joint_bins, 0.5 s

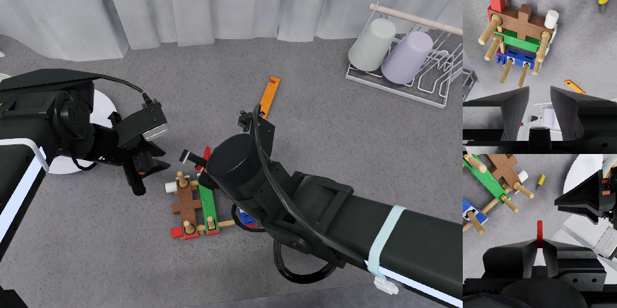R joints 38 91 52 -5 11 72, 355 -23 224, 64 27 -72, 41 67 62, 7. L joints -9 125 100 -57 38 65, 411 58 170, -7 -62 -78, 97 13 -19, 28. Camera 157 6 756, 36 -11 -92, -29 -96 1

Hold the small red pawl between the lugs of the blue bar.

120 112 130 85 112 188 0 128 128 128 128 128 128 83
